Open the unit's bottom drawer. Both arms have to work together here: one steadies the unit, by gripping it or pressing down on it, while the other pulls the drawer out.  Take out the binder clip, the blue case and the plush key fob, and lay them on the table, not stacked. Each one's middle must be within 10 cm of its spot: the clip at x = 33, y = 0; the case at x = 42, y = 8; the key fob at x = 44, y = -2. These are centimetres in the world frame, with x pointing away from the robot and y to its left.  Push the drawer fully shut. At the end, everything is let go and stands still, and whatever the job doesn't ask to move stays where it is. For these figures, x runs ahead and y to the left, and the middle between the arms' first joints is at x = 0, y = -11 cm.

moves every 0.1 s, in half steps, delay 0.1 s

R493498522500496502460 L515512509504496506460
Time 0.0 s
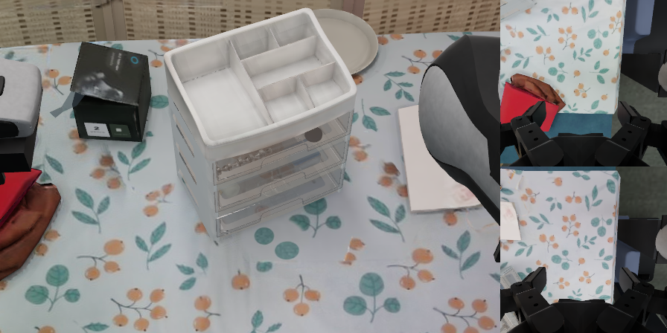C552 R568669364500600498504498400085e571584247 L443665360501600502506502400085e446585240

R483496545500494506460 L529522518507490513460
R463494596497486512460 L564550536514480529460
R444494641495480520460 L589576550519470541460
R432496676490474523460 L606596557523464550466
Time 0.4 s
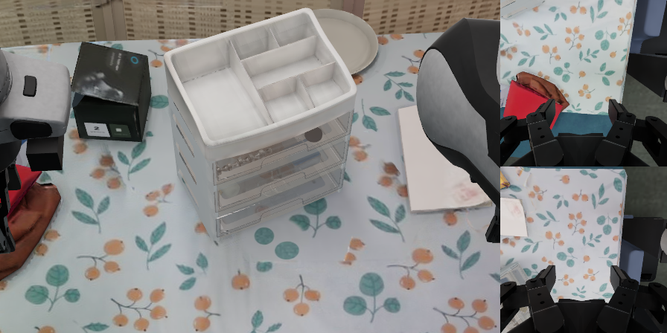C552 R566667370497600500507500400060e571582253 L448667364493600507511507401059e449584242

R429500698488472525460 L612604564524462554476
R430504710486472525460 L610604570526460554485
R429504714488470525463 L611602576527460552494
R430504712488470525472 L617598582531468538500
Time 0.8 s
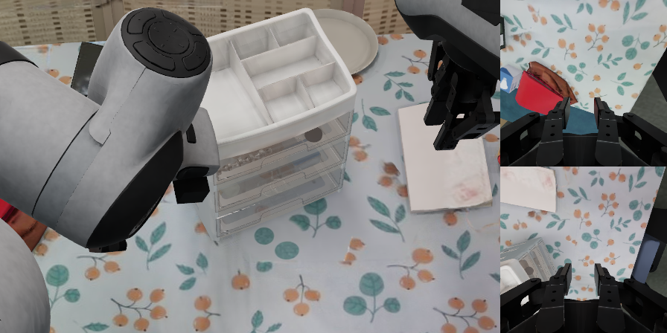C552 R556664395485599497519500402024e571577279 L465681371462591516525526407030e458581254

R428500706486470525481 L624596587537478523500
R428496704486468525490 L629596585542490503500
R428492704488468525500 L629598581547500491500
R426502679491472521500 L629598575549508483500
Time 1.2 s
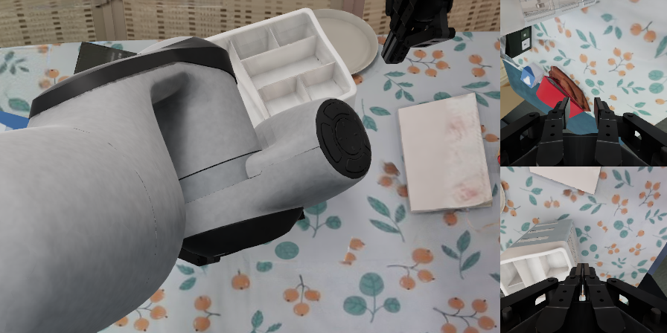C552 R546663422474596491532500405001e568581309 L482694382445577532525551418030e462578279

R423514655491476517500 L632602571552512479500
R419532603493482512499 L634604565552512477500
R412542562493488508499 L636608561552512479500
R408548530496492506499 L628606561545512483500
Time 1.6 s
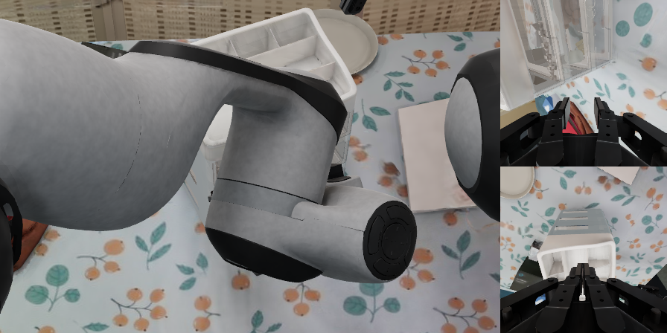C552 R533666443468594486542500409001e563592332 L503706393456565561522574437030e456585310

R407546512496494504499 L618602560541510487500
R421536507 L596588561529506490500
R437530510 L576574561517500493500
R461518511 L553554554508498497500
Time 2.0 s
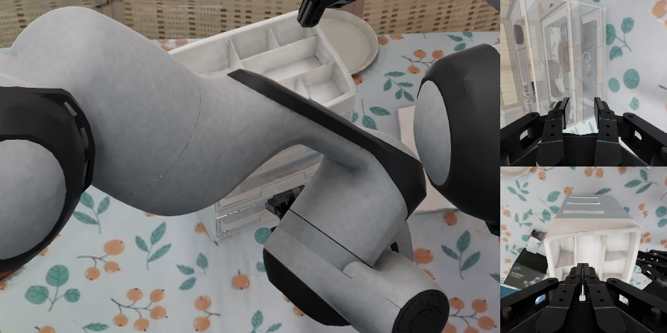C552 R522672443468593482546499411001e560596336 L518719400463556574523583449030e460597329

R479512513 L535538546504496498500
R491506513 L520522531
R493504512 L511514519
R493504512 L507506513
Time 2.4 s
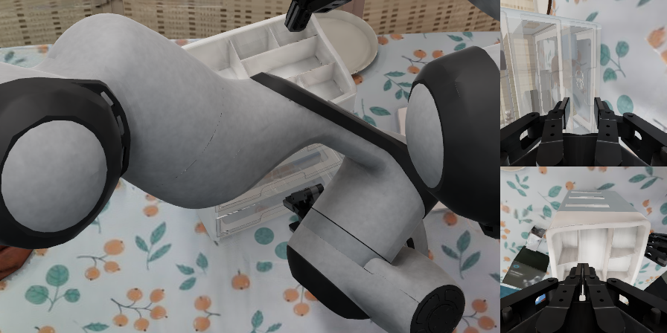C552 R520673443468593482546499411001e560597337 L522723404463556574525583450030e463603335

R493504512 L505504508
R493504512 L504502506
R493504512 L502504506
R493504512 L502504506
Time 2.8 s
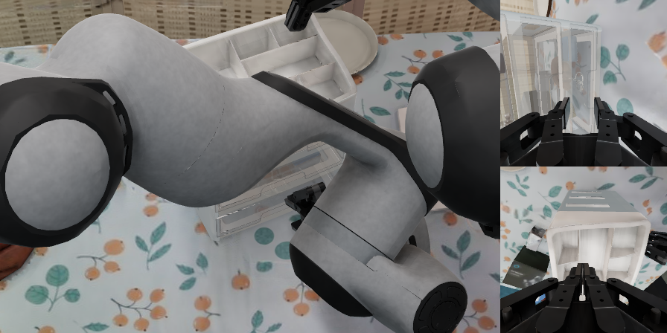C552 R520673443468593483545499411001e559597337 L522723405463556574525583450030e463604336

R493504512 L502504506
R493506510 L502504506
R495506508 L502504504
R498504506 L502504504
R498502504 L502504504
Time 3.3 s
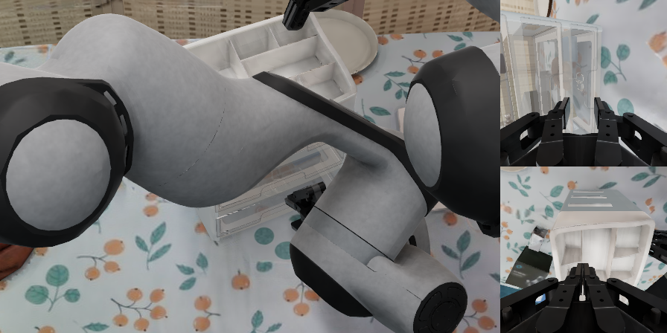C552 R519674444467593483544499410001e559597337 L522723405463556574525583450030e463604336

L502504504
L500504504
L500504504
L500502502
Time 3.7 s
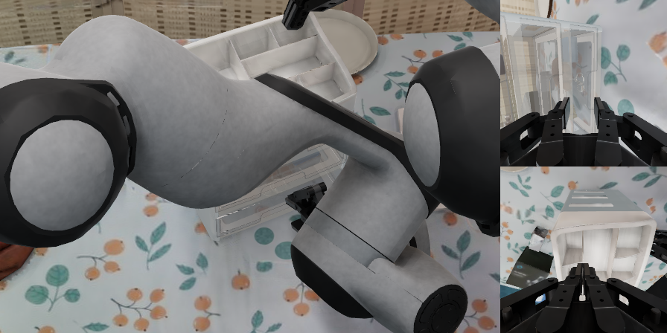C552 R519674444467593483544499410001e559598338 L522724405463555574524583450030e464605336

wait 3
R500506500 L500502504
R500512500 L497504508
R498522500 L491508517
R498532498 L486510523
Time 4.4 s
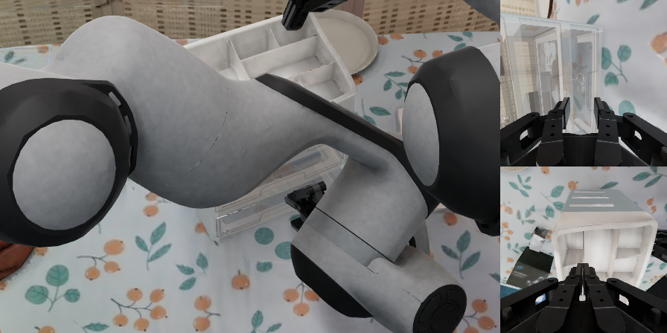C552 R519675445467593483544499410001e559598338 L522724406462555575524584451030e464605337

R498532498 L486514527
R498530494 L488516527
R499524492 L490516523
R499518490 L495518520
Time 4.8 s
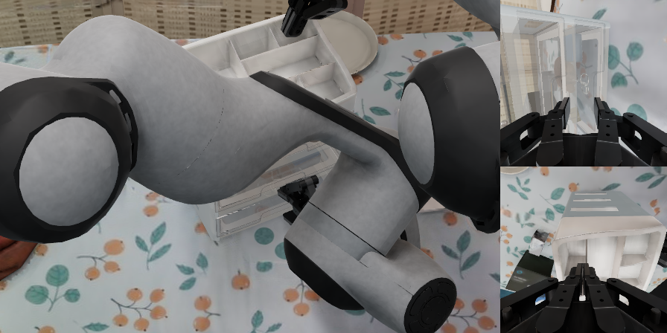C552 R519679446467593483543499410001e559599339 L520725410461553575524585452030e463606338

R499514488 L495518518
R499514488 L495520518
R499516488 L495524520
R499516488 L495526520
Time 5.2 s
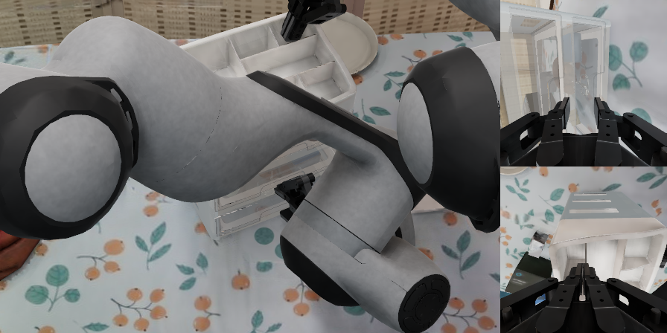C552 R519680446467593483543499410001e559600340 L519727412461553575523585452030e463608339

R499518488 L497530516
R499522488 L499532512
R499524486 L502530506
R499526486 L504528502
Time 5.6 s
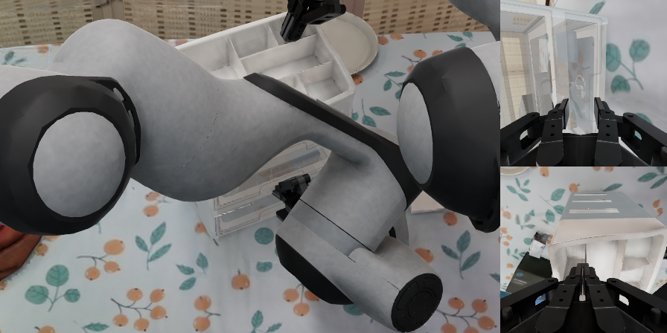C552 R519681446467593483543499409001e559600340 L518729414461553575523585452030e463610341

R499526486 L504528502
R499526486 L504528502496500496500
R499526486 L508528495494500494500
R499526486 L511528489494500494500
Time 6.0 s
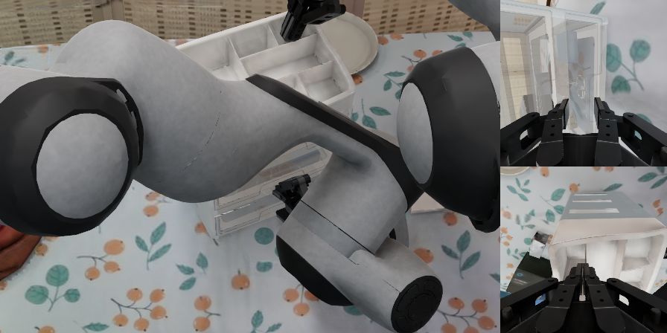C552 R519681446467593483543499409001e559600340 L518730414461552576523585453030e464610341

R499526486 L518530471492500493500
R499526486 L525530456490500493500
R499524486 L537530434483500489500
R499526486 L544528415475500486500
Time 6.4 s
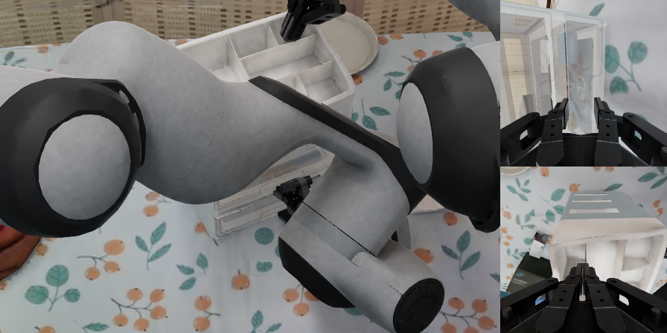C552 R519681446467593483543499409001e559600340 L519730413461552576523585453030e464610340

R499526486 L553526395467502482500
R499524486 L558522384461502479500
R499526486 L558520382459504479500
R499526486 L554516383459504479500
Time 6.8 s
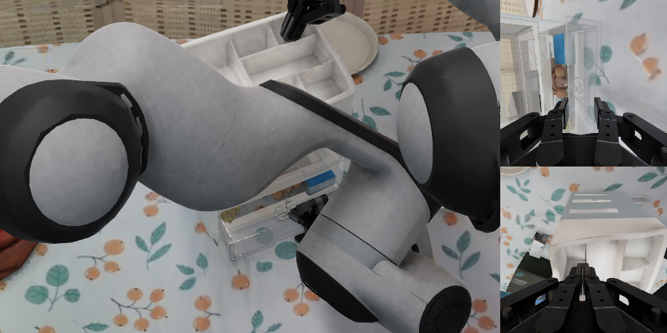C552 R519681446467593483543499409001e559600340 L525730402463561570528579446030e465608338

R499524486 L541514399465504482500
R499524486 L530508412471504484500
R499526486 L517506433477504488500
R499526486 L508504446481502491500
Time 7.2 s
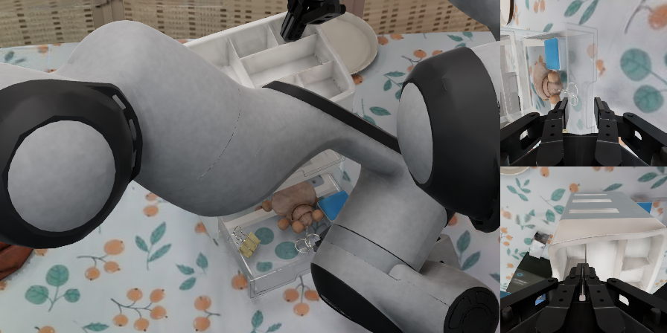C552 R519681446467593483542499409001e559600340 L533730390468571562533570436030e465605336

R499524486 L501504462484502493500
R499524486 L496502470488502495500
R499524486 L496490470488502495500
R499524486 L496478466488500495500
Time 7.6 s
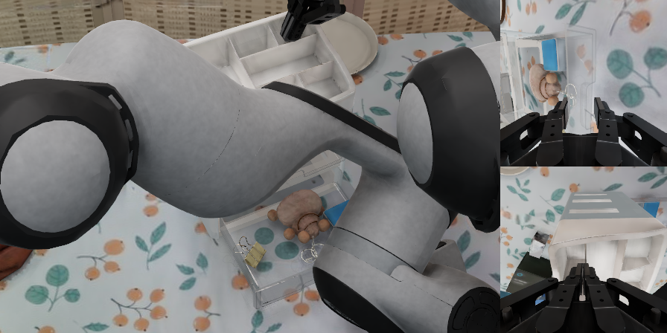C552 R519681446467593483542499409001e559600340 L534730387470574560534567434030e464604336

R499524486 L497452462482504495500
R499526486 L497430458478508495500
R499526486 L482418473468520494500
R499526486 L462416491460530493500
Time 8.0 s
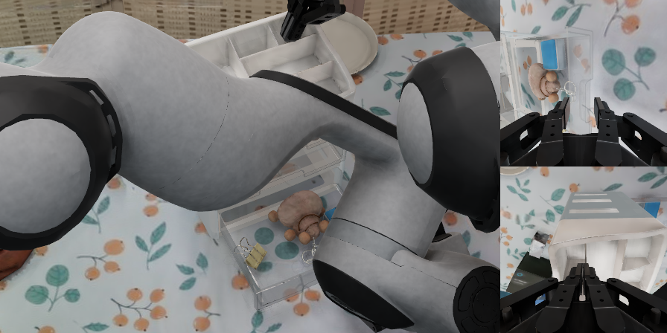C552 R519681446467593483542499409001e559600340 L536726384472579554534561428030e461601334

R499524486 L441422514454538493500
R501526486 L426430525448540493500
R499526486 L426436527446544492500
R499524486 L432440523446544492500
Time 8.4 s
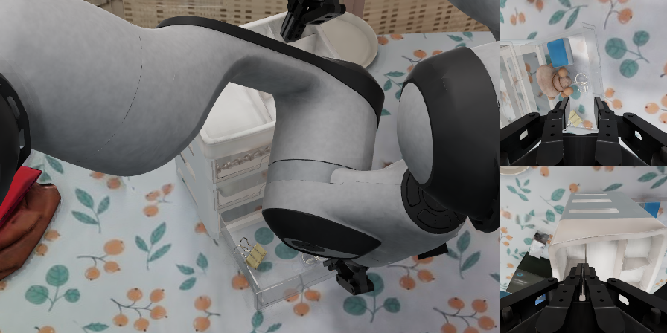C552 R519681446467593483542499409001e559600340 L530715387483591537522540411030e448594328

R501524486 L451452513456540493500
R501526486 L470460506464532492500
R499526486 L494476496478522493500
R499526486 L505486488486514495500
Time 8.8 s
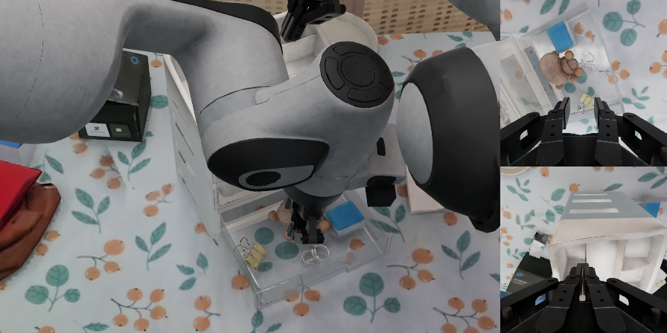C552 R519681446467593483542499409001e559600340 L521708392489597520506521402030e437592325

R499524486 L509494483490508497500
R501524486 L507494482492504497500
R501526486 L505494486494502498500
R499526486 L503494490
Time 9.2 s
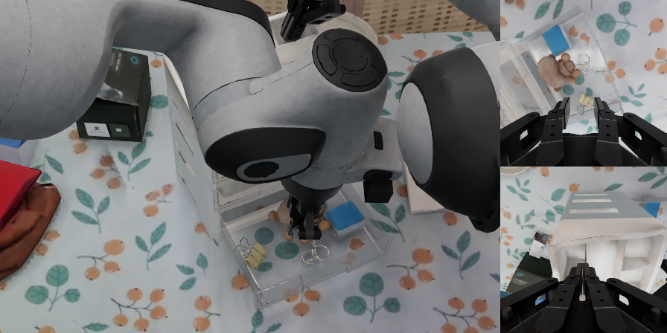C552 R519681446467593483542499409001e559600340 L521707392491598517503517402030e436593326

R501526486 L501494490
R501526486 L501494490
R499526486 L501494492
R499526486 L501494492
R501526486 L501494490
R501524486 L501494490
R499526486 L501494490
R499524486 L501494492
R499526486 L501494492
R501526486 L500494494
R499524486 L498494494
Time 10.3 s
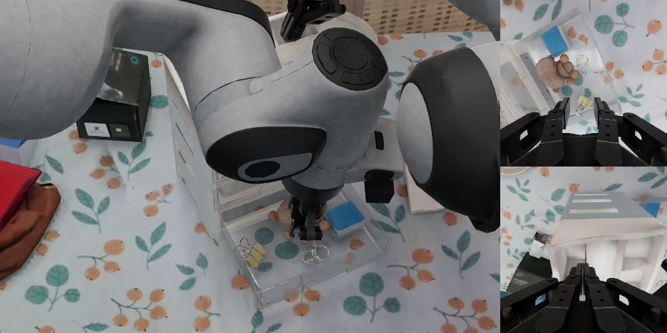C552 R519681446467593483542499409001e559600340 L522707391491598516503517401030e436593326

R501526486 L498496494
R501526486 L498496494
R499526486 L498496494
R499526486 L498496494
R501524486 L498496494
R501524486 L498496496
R501526486 L498498498
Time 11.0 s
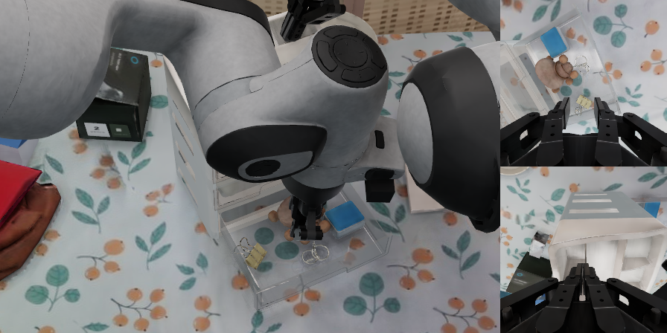C552 R519681446467593483542499409001e559600340 L522707391492598516502516401030e435592326

R501526486
R499526486
R499524486
R499524486 L490512501500492498470
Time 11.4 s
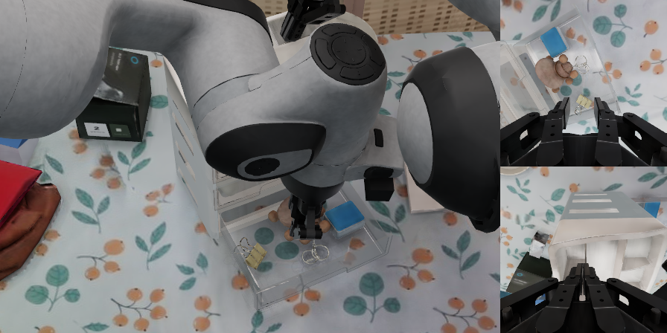C552 R519681446467593483542499409001e559600340 L522706391492599515502516401030e435592325

R501524486 L482522507500484494470
R499526486 L461548519503466488473
R499526486 L446572528505450480482
R501524486 L442586530505448478491
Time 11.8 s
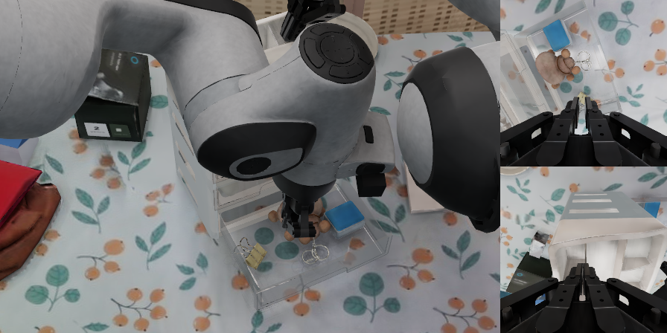C552 R519681446467593483542499409001e559600340 L518709392493599514512515402005e434593326

R501526486 L446588526507452480500
R501526486 L465578514507468484500
R501526486 L486568505507482490500
R501526486 L498554496506490494499
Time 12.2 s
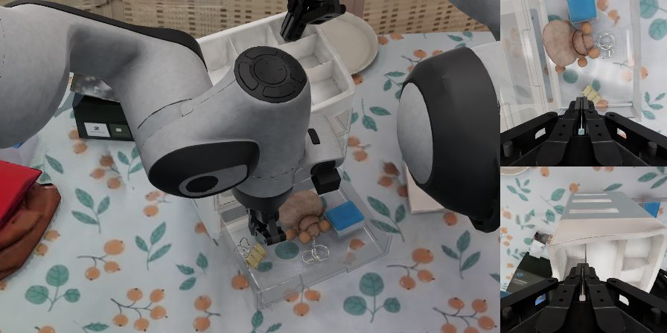C552 R519681446467593483542499409001e559600340 L509721396497599514534514407001e432595328

R501526486 L502542494506494496499
R501524486 L500528494506496496499
R501524486 L498518498506498496499
R499526486 L498512500506498496499
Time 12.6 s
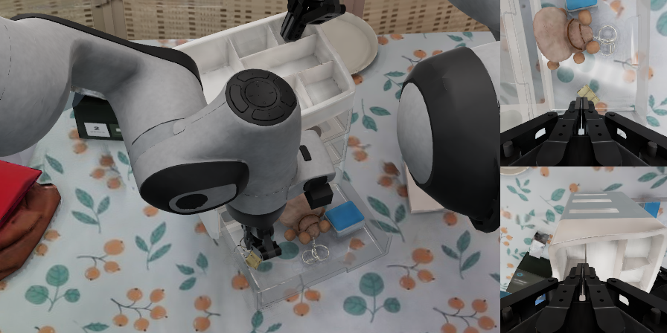C552 R519681446467593483542499409001e559600340 L508727395498599514536514408001e432597331

R499526486 L500508502506498498499
R499526486 L502506502506498498499
R501526486 L504506502506498498499
R501526486 L504504502506500498499
R499524486 L504506502506500498499
R501526486 L504506502506500498499
R501526486 L504506500506498498499
R499526486 L504506500506498498499
R501524486 L504506500506498498499
R501526486 L504504502506500498499
R499524486 L502504502506500498499
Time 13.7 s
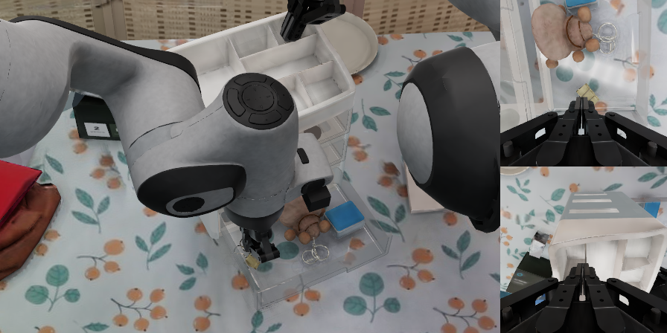C552 R519681446467593483542499409001e559600340 L507727395498599514536514408001e431597331

R501524486
R501526486
R501524486
R499524486
